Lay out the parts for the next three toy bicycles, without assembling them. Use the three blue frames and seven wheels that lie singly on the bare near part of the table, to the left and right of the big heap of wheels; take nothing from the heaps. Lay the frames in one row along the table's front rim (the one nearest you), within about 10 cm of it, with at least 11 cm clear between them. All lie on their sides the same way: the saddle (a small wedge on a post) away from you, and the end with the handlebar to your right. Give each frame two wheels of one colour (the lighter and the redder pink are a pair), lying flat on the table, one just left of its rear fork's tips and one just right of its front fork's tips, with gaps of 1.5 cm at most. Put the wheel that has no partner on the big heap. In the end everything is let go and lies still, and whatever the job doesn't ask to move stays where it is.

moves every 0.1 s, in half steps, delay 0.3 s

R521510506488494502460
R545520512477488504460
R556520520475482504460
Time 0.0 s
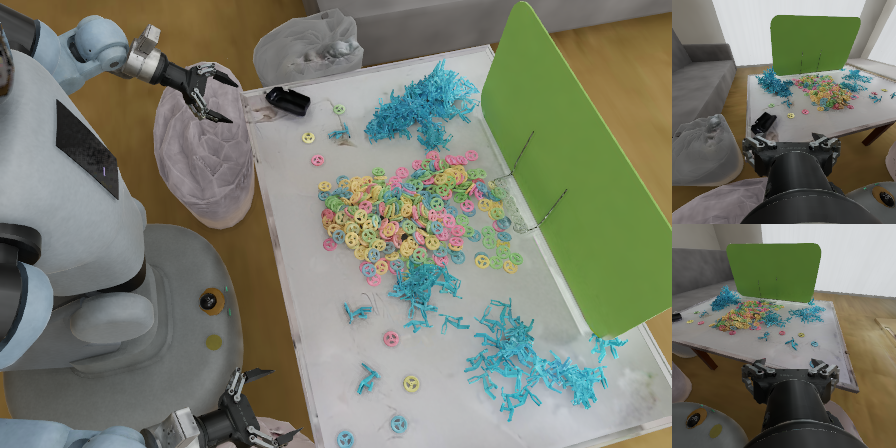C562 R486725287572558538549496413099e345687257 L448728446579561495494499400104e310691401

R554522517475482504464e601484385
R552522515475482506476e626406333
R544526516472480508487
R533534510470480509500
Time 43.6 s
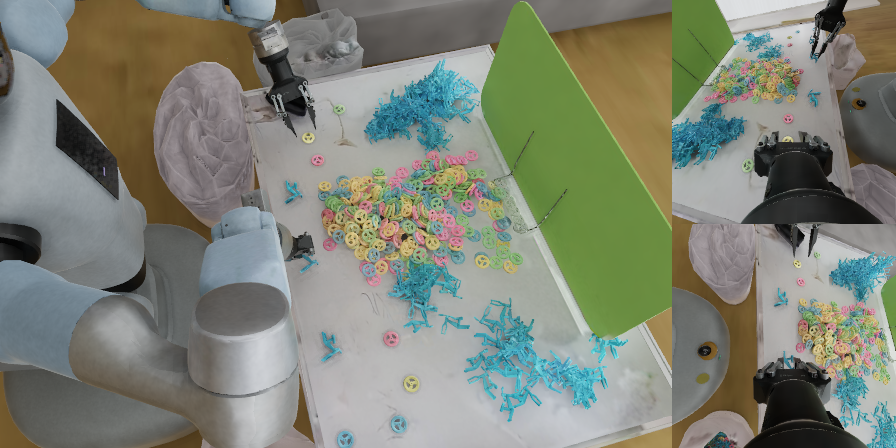C562 R488744363527590533593466517021e484610277 L483743438528584454408511463046e372667482

R508510501e500484536 L504506511504490515500
R504512501e501484541 L505506507504490513500
R508508499 L505506509504492513500
R508506501 L503502505503496507500
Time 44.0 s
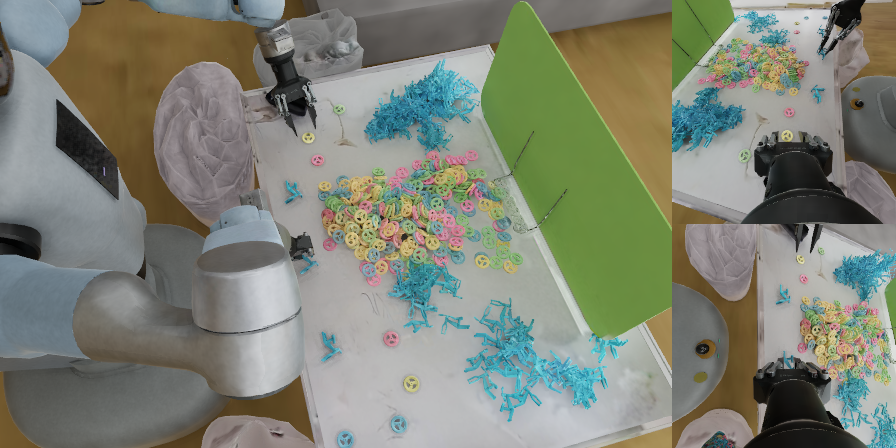C562 R488747362527591532592466518021e485607285 L484745440521588458410501456046e376669482

R506506503 L504500503
R504504503500500500519e499496516 L502500500
R504502503500500498519e499492516
R506498501500500498515
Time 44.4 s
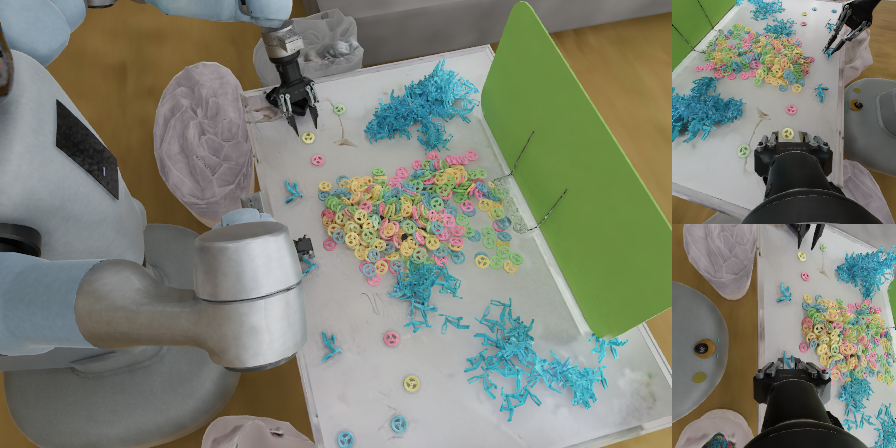C562 R488749362528591532592465518023e485606289 L484746441519590460411498454046e379670482

R504496501
R504496503
R504498503
hold
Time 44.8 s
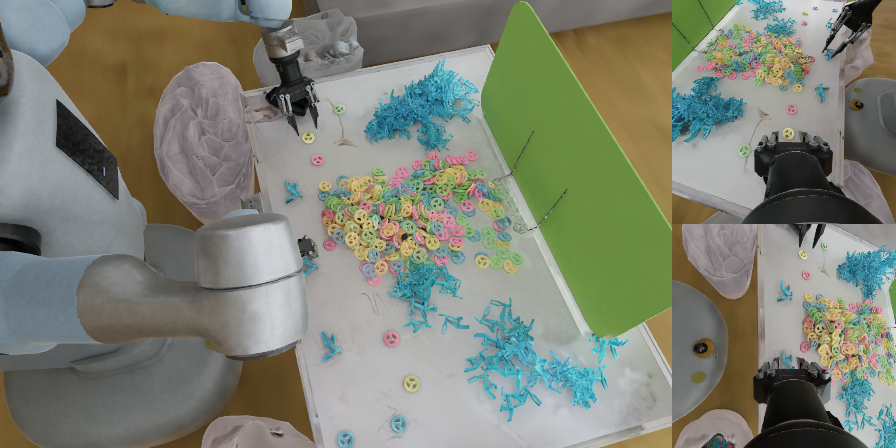C562 R488749362528591531592465519039e485605290 L484746441519590460411498454046e379670482

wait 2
R496470489
R488442476
R495430448499500504500
R504436426499498508500
R520458420499500504506
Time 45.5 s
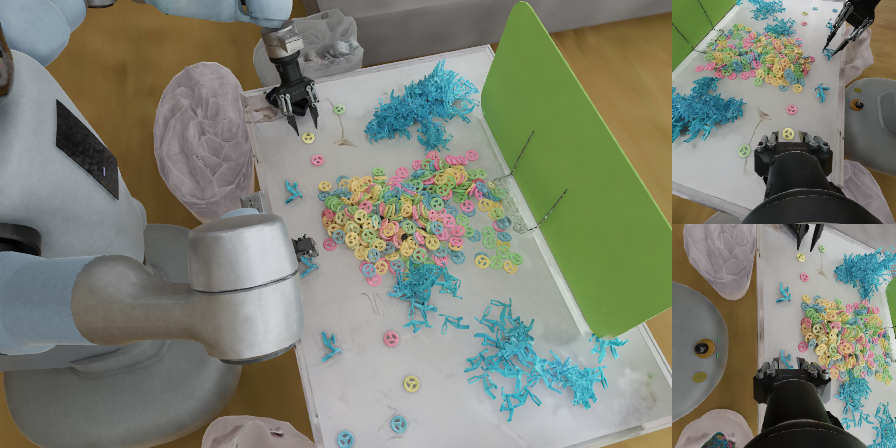C562 R488742359528591532592466518039e481599283 L484746441519590460411498454046e379670482

R519480424499500504506
R511496435499500506505
R517498436
R520500430499500504500
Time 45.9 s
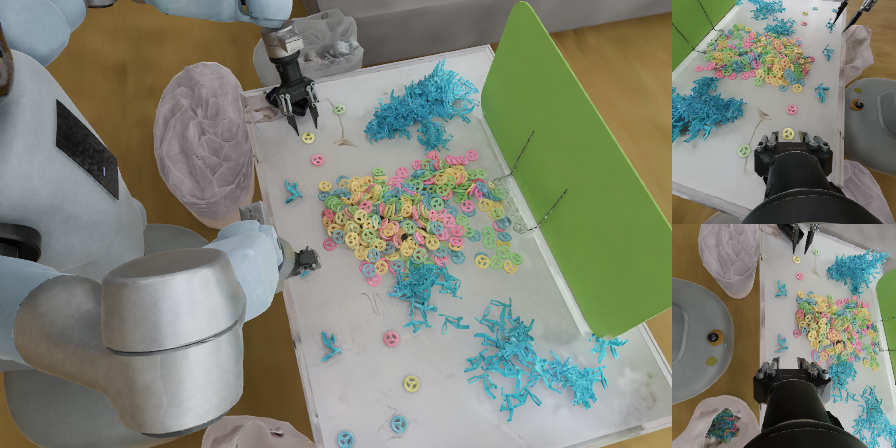C562 R490735345523592532593470520044e472590270 L484746441519590460411498454046e379670482

R516500440
R521498439499502504500
R517500434
R518500444500502502500e473502457
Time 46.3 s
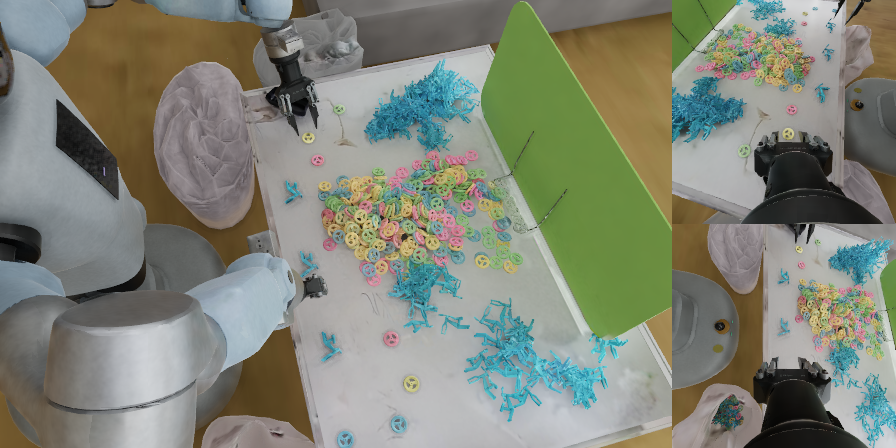C562 R493734334521592532594472520045e467588263 L484746441519590460411498454046e379670482

R516500444499502504500e473506455
R517500436499500506500
R517500448
R519498448500500502500
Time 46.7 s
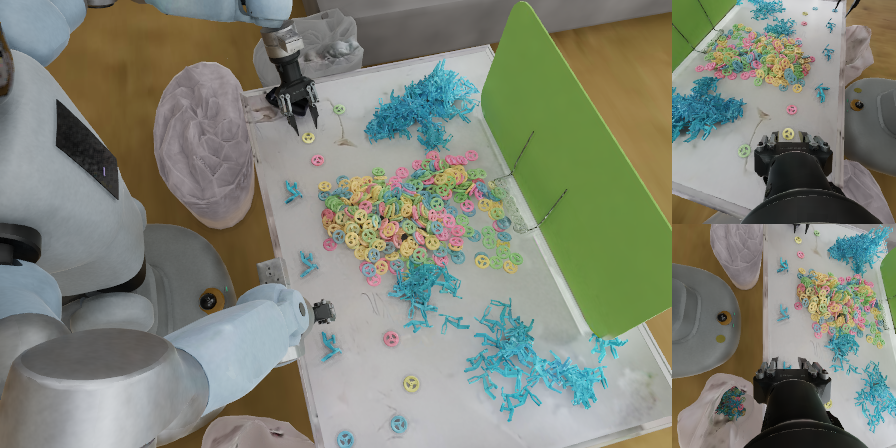C562 R495734321517593532595476521045e461587255 L484746441519590460411498454046e379670482

R517498438499500506500
R516500452
R518500456500500502500e482508473
R513500445501498504500e477512466
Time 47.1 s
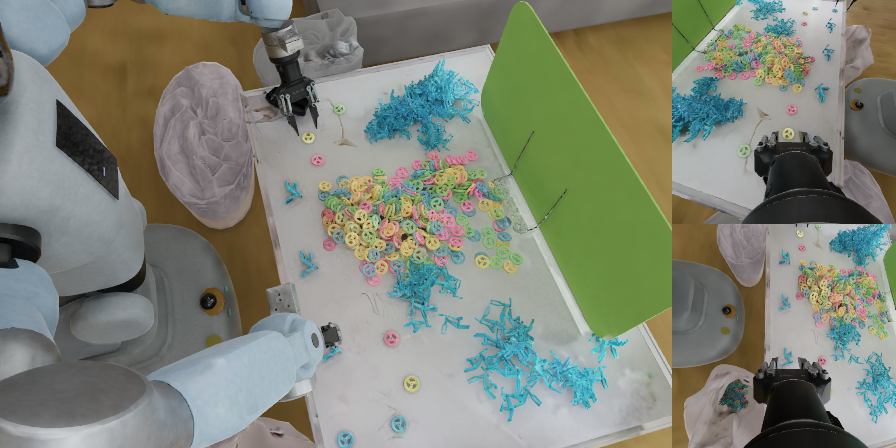C562 R497734311514594532595479521045e457587250 L484746441519590460411498454046e379670482

R522500431499502506500
R521500435
R521500437499500504500
R516502440499500506500
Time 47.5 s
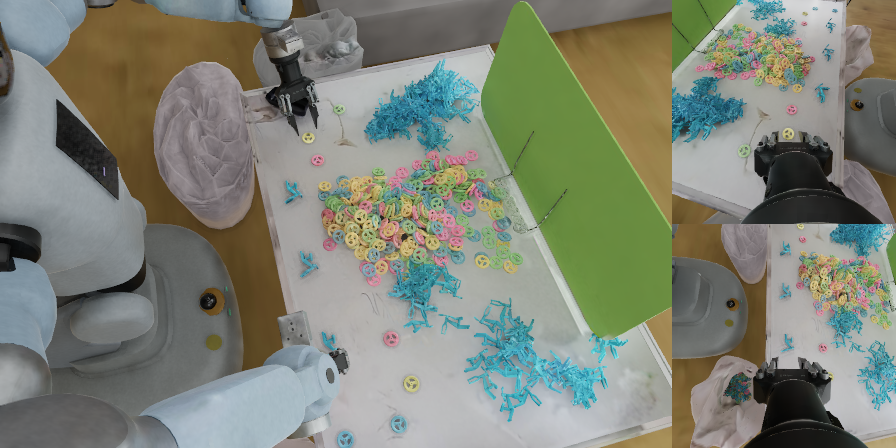C562 R500734301510594532596482522045e454588245 L484746441519590460411498454046e379670482

R520504442499500506500e493516479
R517508446499500506500e496522477
R517514450499500506500
R512518453499500506500
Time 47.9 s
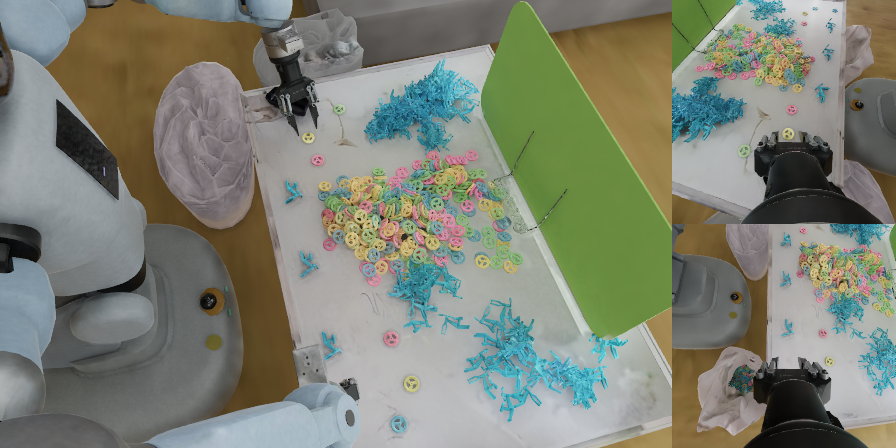C562 R503735290506595532596486523045e452589243 L484746441519590460411498454046e379670482

R509522457499500506500
R509522461499500506500
R508524467499500506500
R506522475499500506500
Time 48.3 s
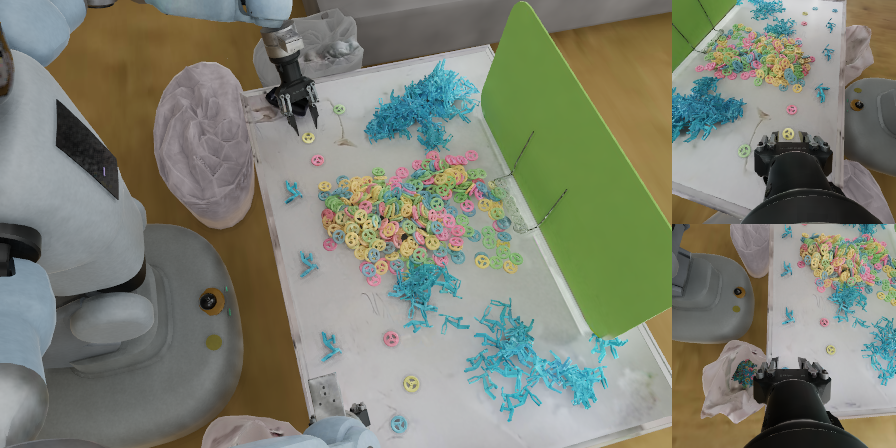C562 R505737281502595532597490523045e453593240 L484746441519590460411498454046e379670482

R503516484
R504512488499500504500
R502512490
R504514488499500504500e507518495
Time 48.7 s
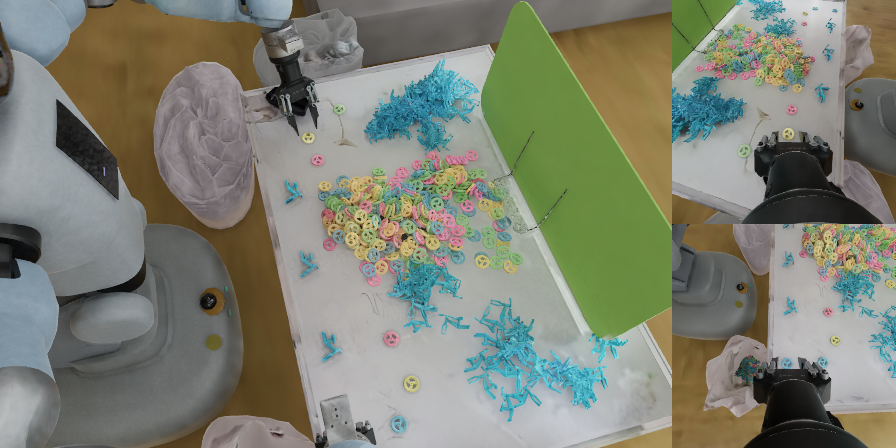C562 R507741276499595531597494523045e455597240 L484746441519590460411498454046e379670482

R501510492
R503508492500500502500
R501510494499498504500
R501512494
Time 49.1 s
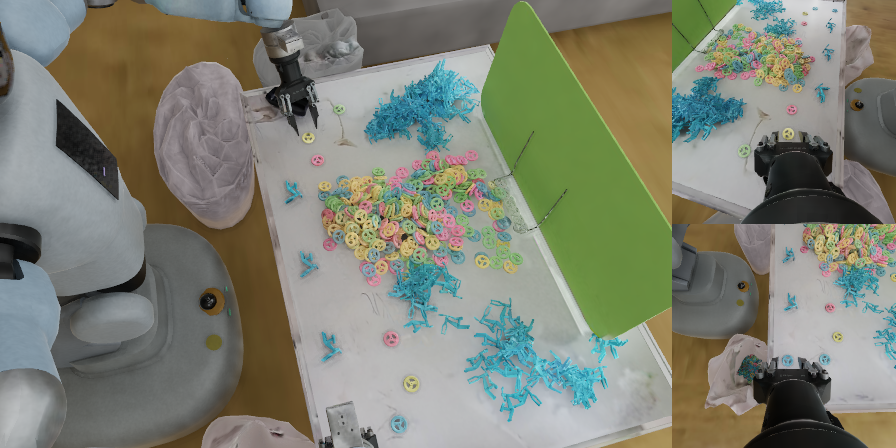C562 R507743274497595531597496523045e457599240 L484746441519590460411498454046e379670482

R501510492499500504500
R501504496
hold
hold
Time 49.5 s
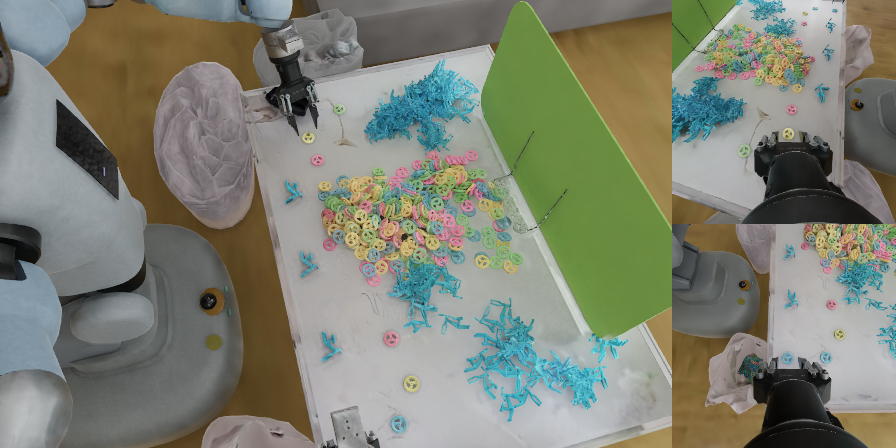C562 R507745273494595531597498524045e458600240 L484746441519590460411498454046e379670482

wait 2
R500510500
R500518500
R498520500
R500516500
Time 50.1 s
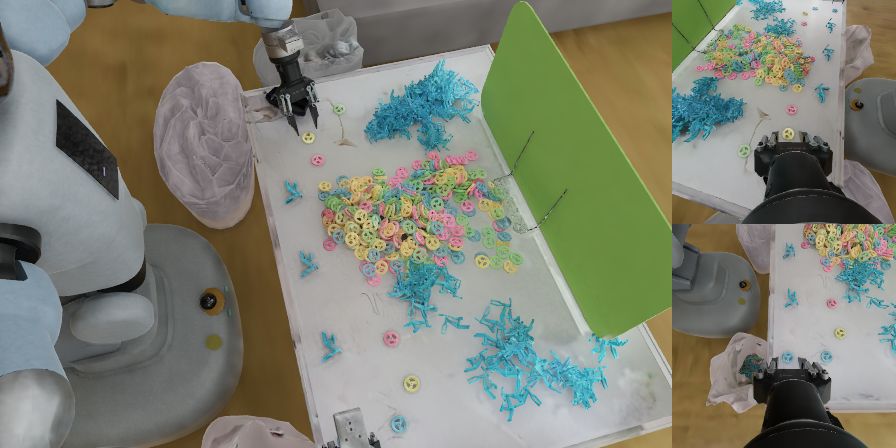C562 R507745273494595531597499524045e459601240 L484746441519590460411498454046e379670482

R500514500
R500512500
R500510502
R500508500
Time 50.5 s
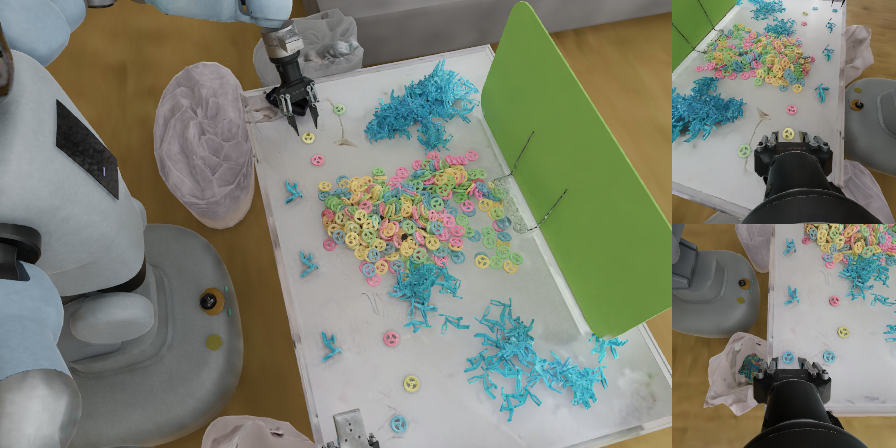C562 R507749273494595531597499524045e461603241 L484746441519590460411498454046e379670482

R500508500
R502506500500498498472
R502504500500498498472
R496504499500500500480
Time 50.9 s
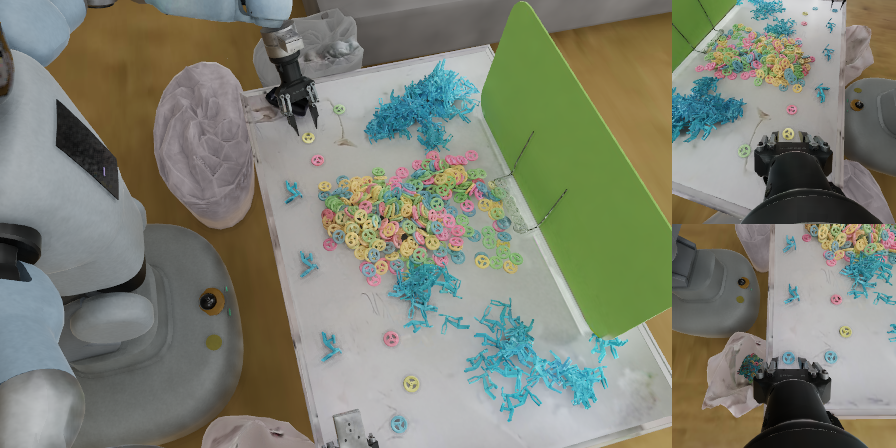C562 R507751273494595531597499524045e461604241 L484746441519590460411498454046e379670482

R494504499500500502489
R494502499500500502489
R494504499500500502489
R494504499
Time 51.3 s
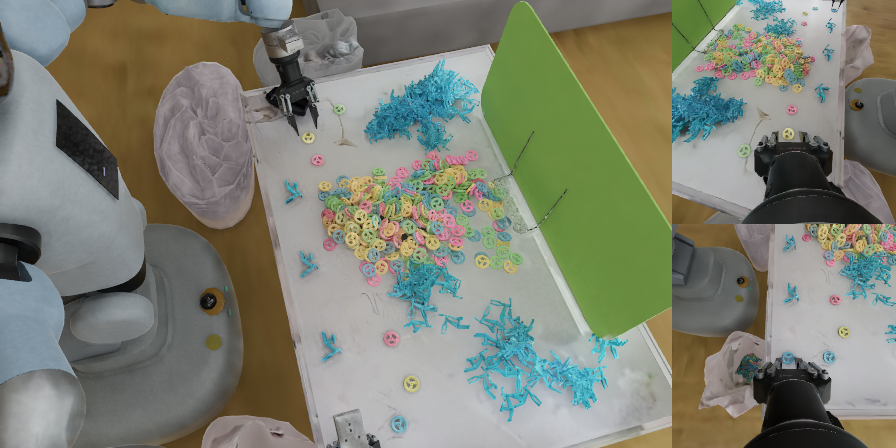C562 R508751273494595531597498524029e461604241 L484746441519590460411498454046e379670482

R494504499
R496502499
R496502499
R493472503
R493442507
R497430530
R490438547
R482462558e478476496
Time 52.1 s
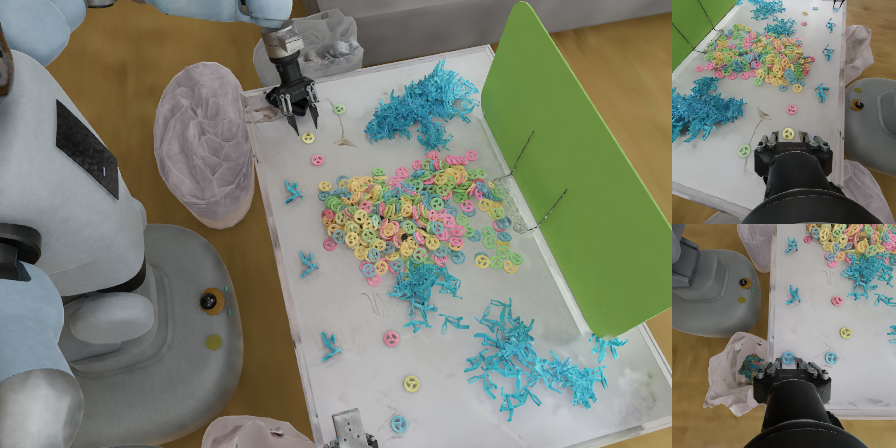C562 R506746273493595531597499524029e460602241 L484746441519590460411498454046e379670482

R480480558e487488496
R480490559
R484494560
R485498554
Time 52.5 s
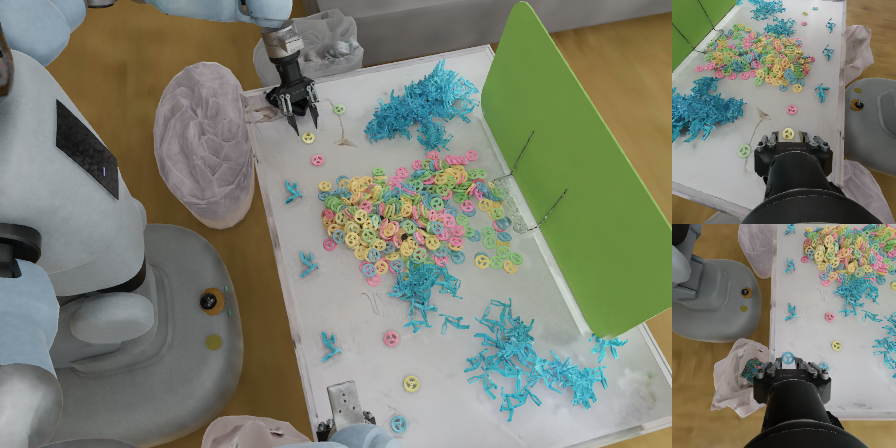C562 R504738283493595531597499524029e456596241 L484746441519590460411498454046e379670482

R483502552
R484506546
R486510544e512510504
R489522531e514518500
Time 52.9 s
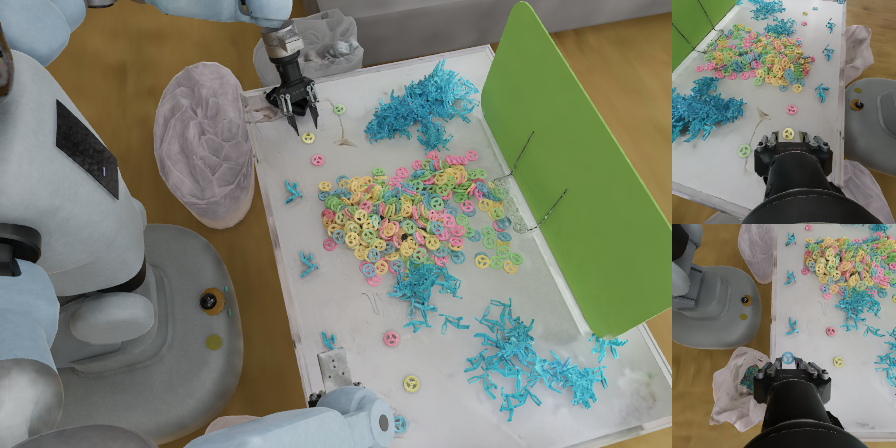C562 R501737294494595531597499524029e457595243 L484746441519590460411498454046e379670482

R492530523
R494534513
R496530510
R499520504
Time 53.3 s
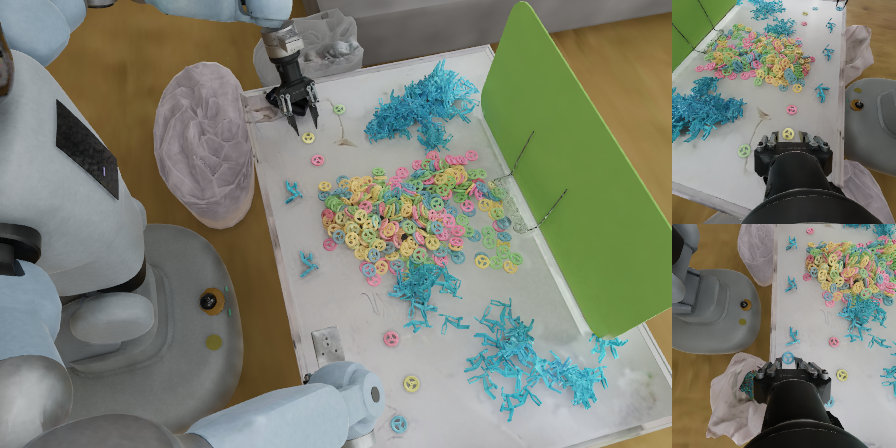C562 R499741300493595531597499524029e460597244 L484746441519590460411498454046e379670482

R501516504
R503516505
R501516504
R502514502
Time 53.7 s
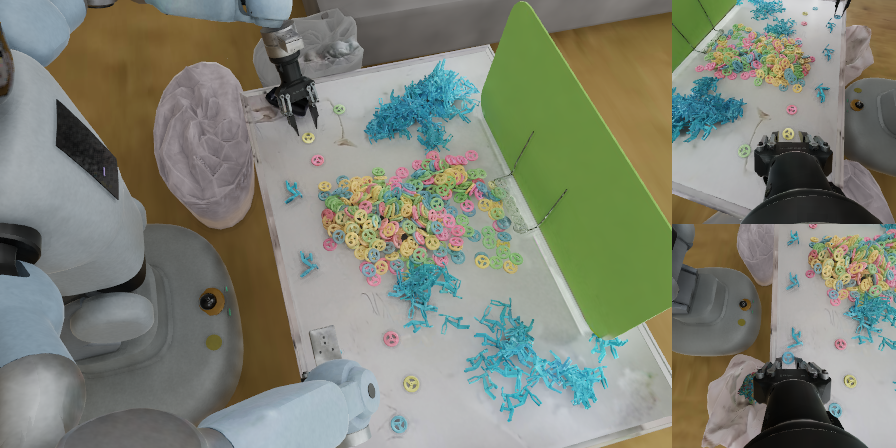C562 R498746302493595531597499524029e463600246 L484746441519590460411498454046e379670482

R502512502
R504510503
R504508503
R504506501
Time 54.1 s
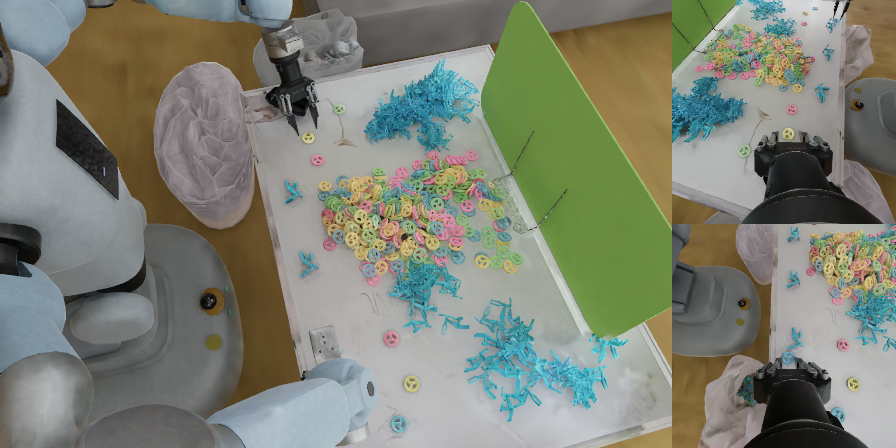C562 R498749303493595531597499525029e465602247 L484746441519590460411498454046e379670482

R502506498
R502504498500500498514
R504502501500500498512
R502500500500500500509
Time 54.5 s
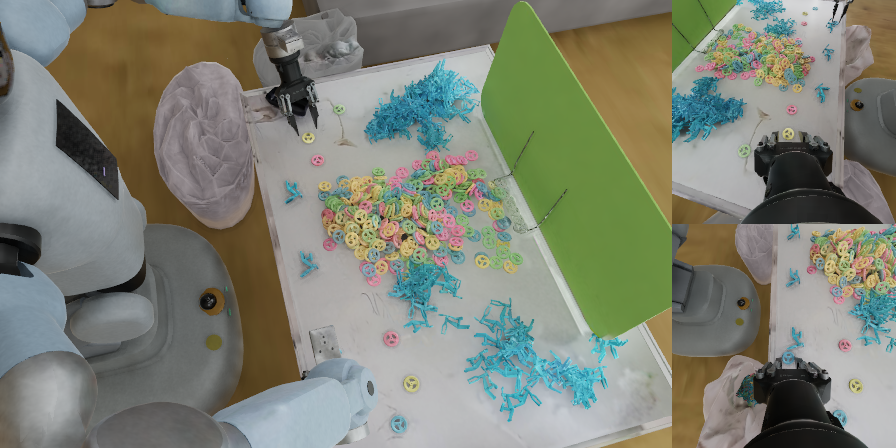C562 R498750303493595531597499524029e466603247 L484746441519590460411498454046e379670482

hold
hold
hold
hold
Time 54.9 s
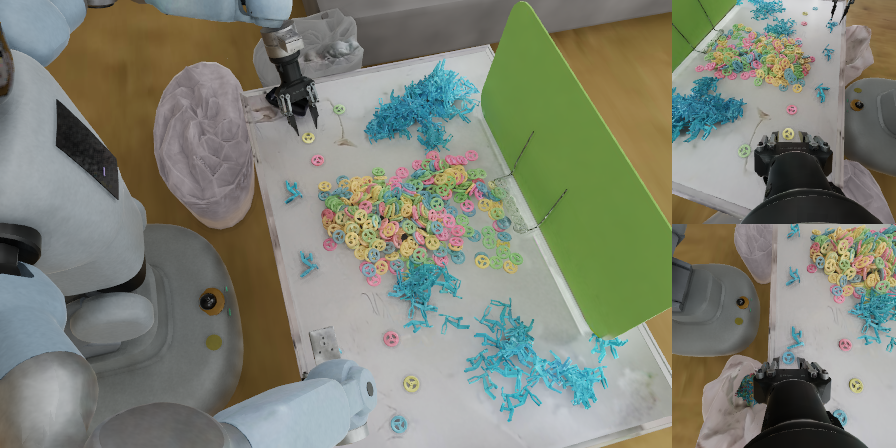C562 R498751303494595531597499525040e466603247 L484746441519590460411498454046e379670481

L500510500
L500516500
L498522502
L495520503
L495516503
L498516502
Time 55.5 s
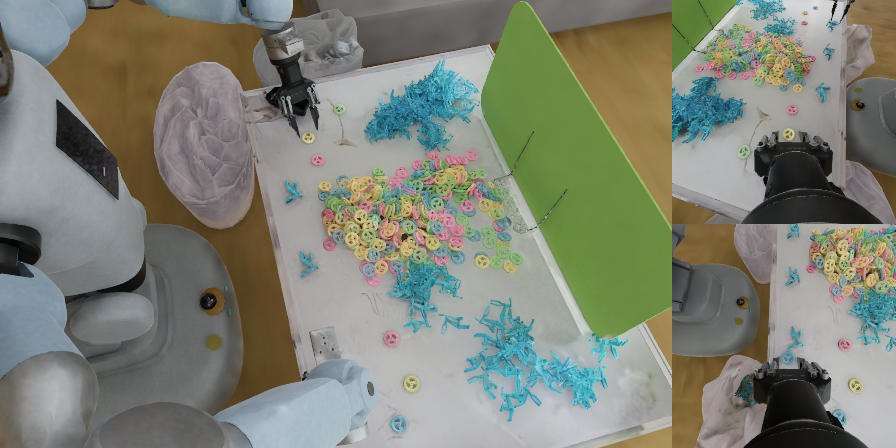C562 R498750303494595531597499525040e466603247 L484748441519590460411499454046e379671481

L500514502
L498512502
L498512502
L498510502498500502472
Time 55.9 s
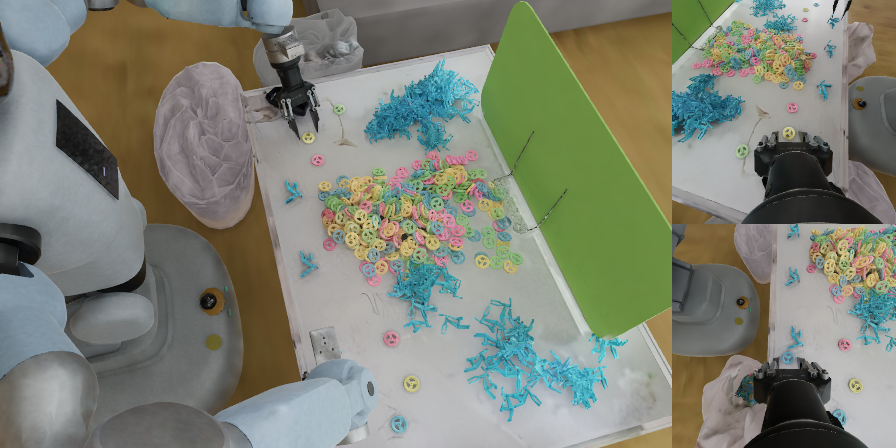C562 R498750303494595531597499525040e466603247 L484750441519590460411498454046e379671481

L496508501498500502472
L498504502500500502480
L498502502500500500492
L498502502500500500492e501490504
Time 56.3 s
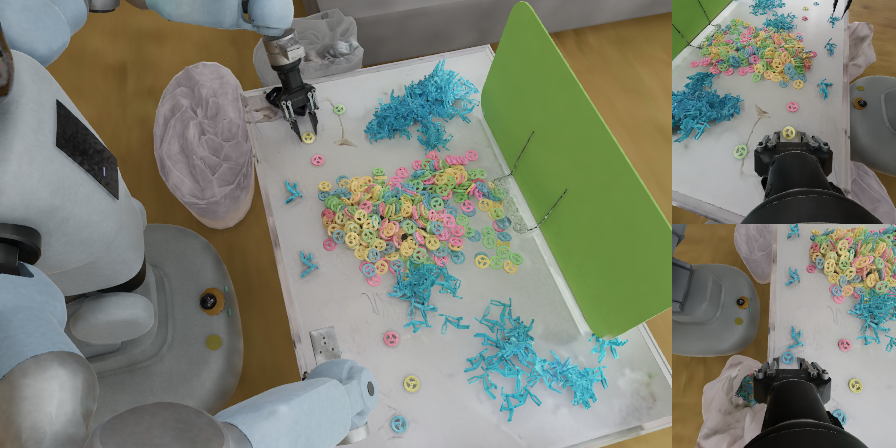C562 R498750303494595531597499525040e466603247 L484751441519589459411498454027e379672481

L498502502500500500492
hold
hold
hold
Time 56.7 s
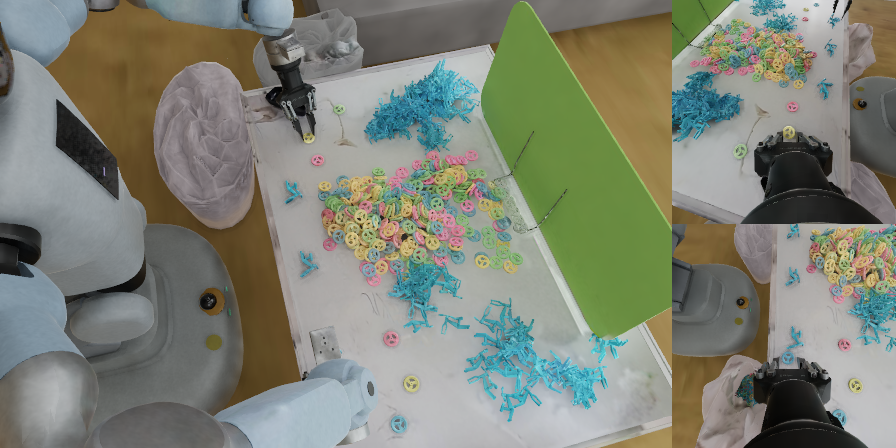C562 R498750303494595531597499525040e466603247 L484751441519589459411498454027e379671481

hold
R505468497 L497472495
R509436495 L495442493500502500490
R532428481 L492426474500506498490
R546442467e469482479 L487428457500510498490
R560466457500502498506e485500483 L477454443500512500490
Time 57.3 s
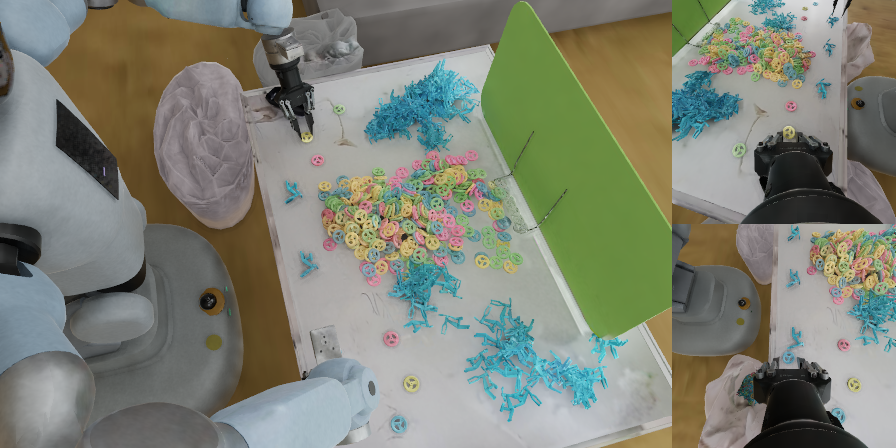C562 R499743302493595531597499525040e463600246 L482746440518590459411497455027e379669482

R564480460500502498506 L477472445500510498490
R560492459 L475488445500510498490
R555500463 L472494447500510500490
R551504464 L474498449500510500490
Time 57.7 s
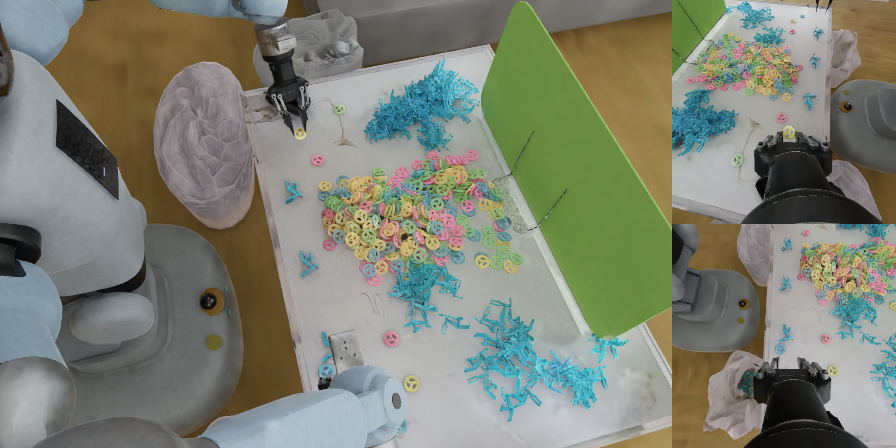C562 R508736296493595531597499525044e460598244 L479738432515590459408498460027e378666483

R549506464 L475500453500512500490
R546508467 L479508458498512500490e504494503
R544512469e514526500 L480512460498510500490e506496501
R537516472e514528500 L488520474500510500490
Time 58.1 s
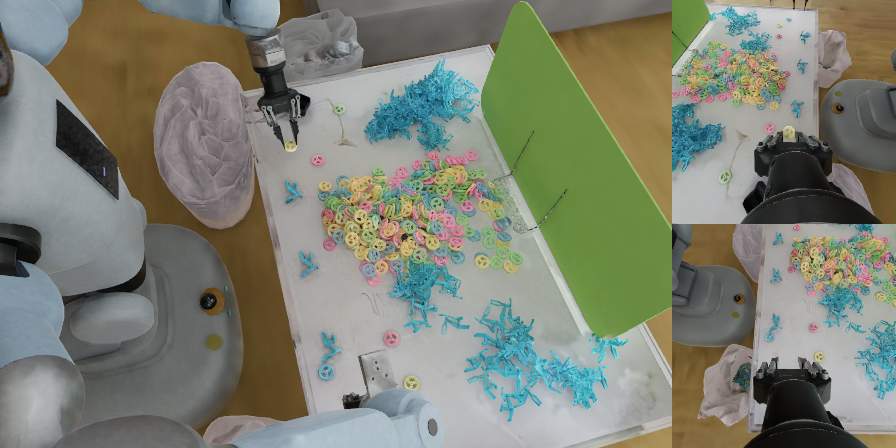C562 R518736289493595531597499525045e463601245 L474738423513590458406498467027e377666483

R535520473 L495526479500510500490
R528522476 L501530484498510500490
R526520480 L502528488498510500490
R514514488 L501518494
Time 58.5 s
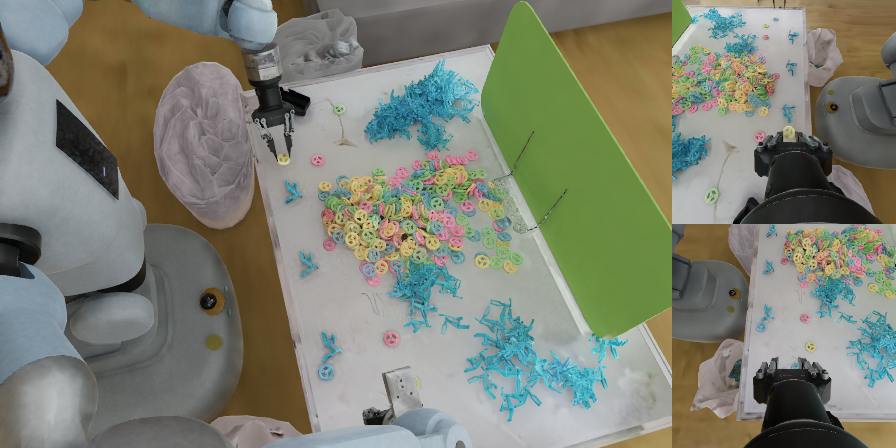C562 R526739284493595531597499525045e467605246 L471742417509590457403497474027e378667483

R512514490 L501514496
R512514492 L505514497
R510514489 L503516494
R505508495 L501508496
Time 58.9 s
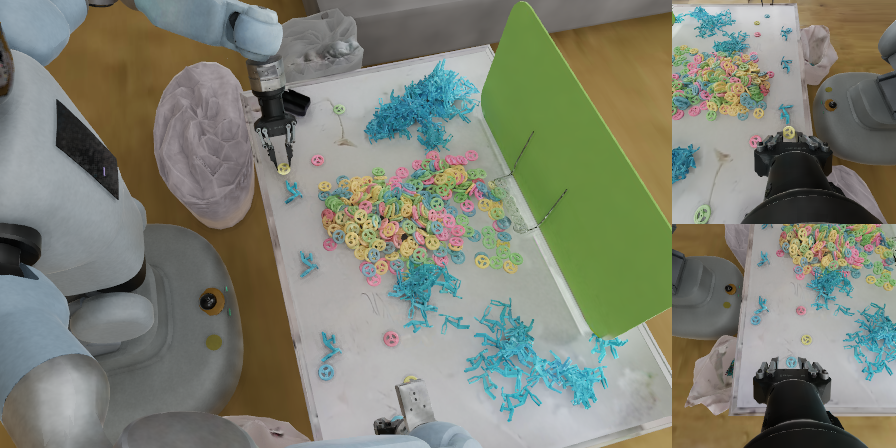C562 R529742282493595531597499525045e469609247 L471746415507589456402497478027e380669482

R505508497 L500506498
R505508497 L503508496
R505510493 L503510496
R505510493 L501510496e504496501
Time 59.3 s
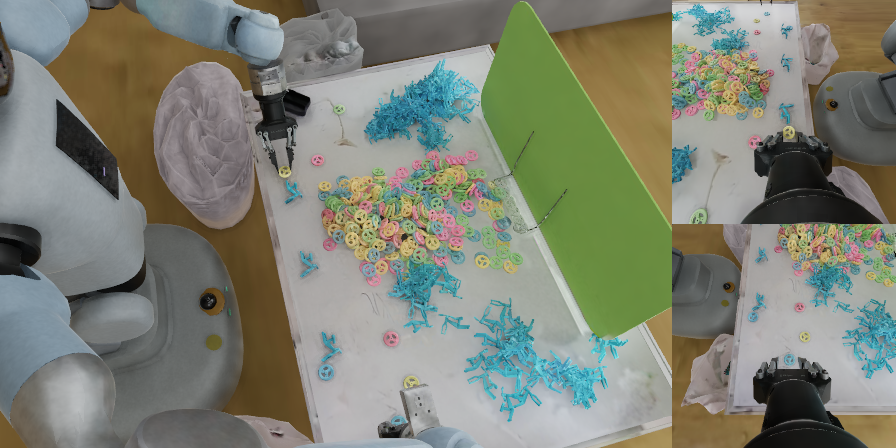C562 R531743280493595531597499524045e471610248 L471749415507589456402497478027e381670481

R503508496 L500508498e504494503
L502504500
L506500501500500498515
L504500501500500498515
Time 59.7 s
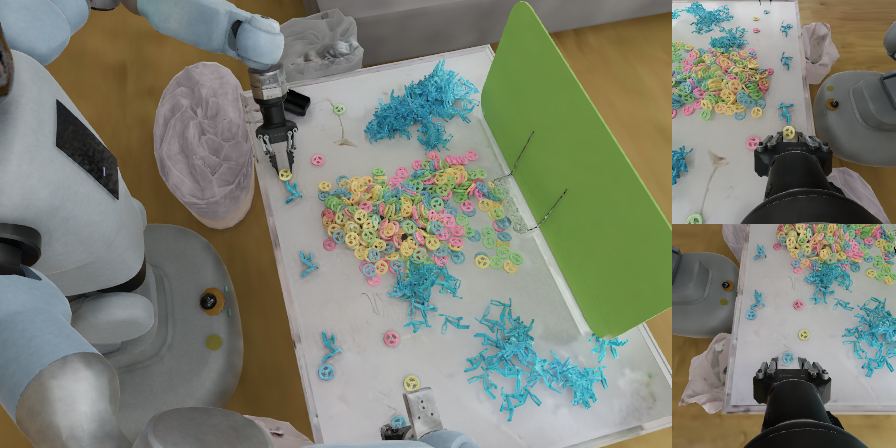C562 R532745279493595531597499524045e471612249 L471751414507589456402497479027e381671481

L504498501500500500512
hold
hold
hold
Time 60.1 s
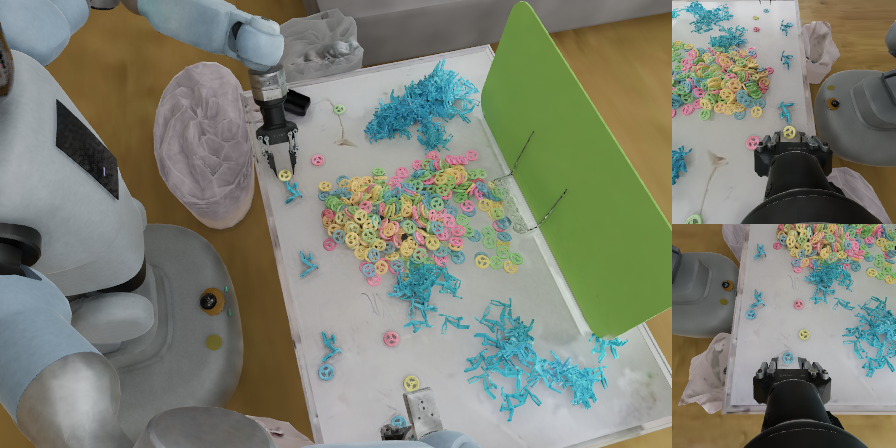C562 R532745279493595531597499524045e472612249 L471751414507590456402497479040e381670481

hold
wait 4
R500508500
R502514500
R500516500
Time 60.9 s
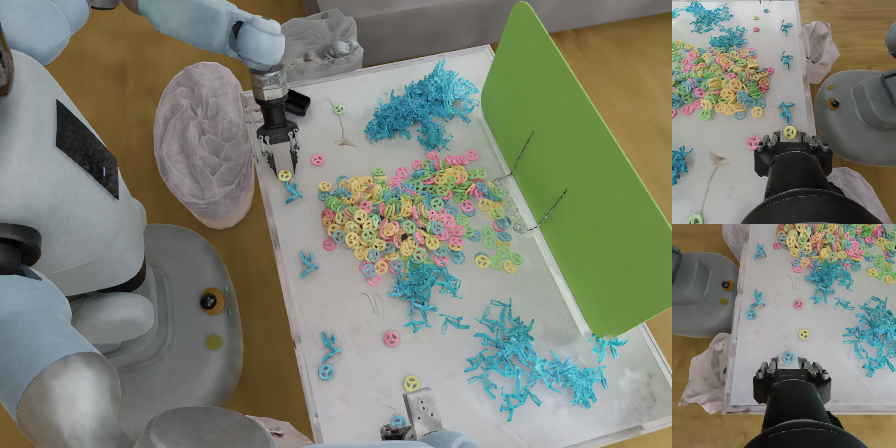C562 R532745279493595531597499524045e472612249 L471751414507590456402497479040e382670481

R500514498
R500512498500502498500
R500512500
R498510500
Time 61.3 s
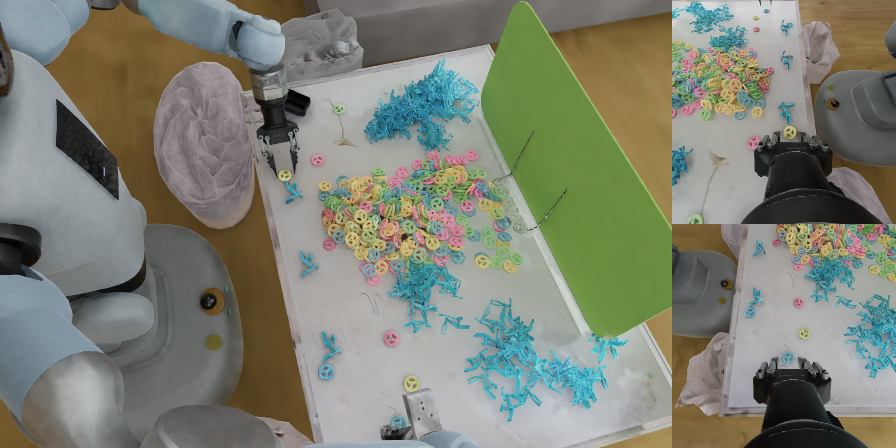C562 R532748279493595531597499524045e473613249 L471751414507589456402497479040e382670481

R496508497
R500506498
R500504498500500500472
R500504498500500500472
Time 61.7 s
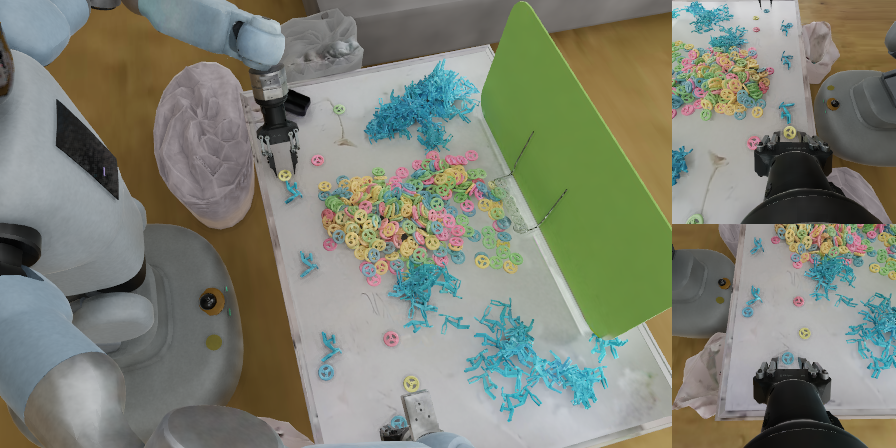C562 R532750280494595531597498524045e473614250 L471751414507589456402497479040e382670481

R500502500500500500479
R500500500500500500489
R500500500500500500489
R500500500500500500489
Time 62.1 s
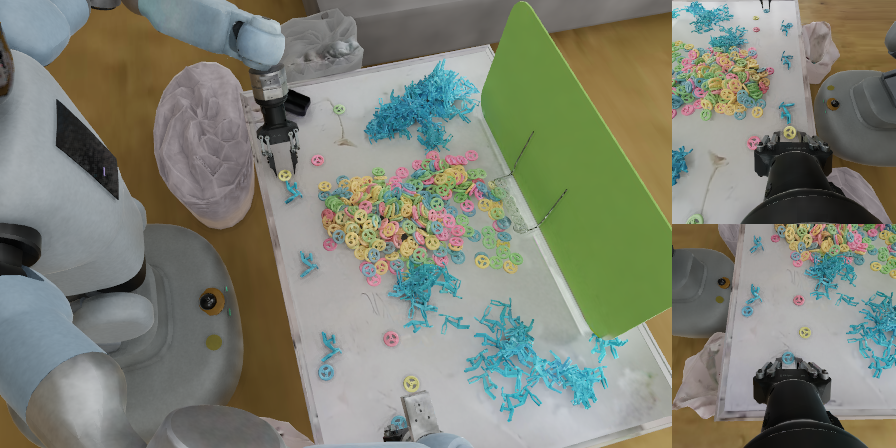C562 R532751279494595531597498524029e473614249 L471751414507589456402497479040e382670481

R495470503 L504468503
R493438507 L507434505502500500500
R486428524 L526432515507500497500
R474440536 L536450516507500497500
R465454539 L532468516504500501500
R460470544 L533482520506500501505
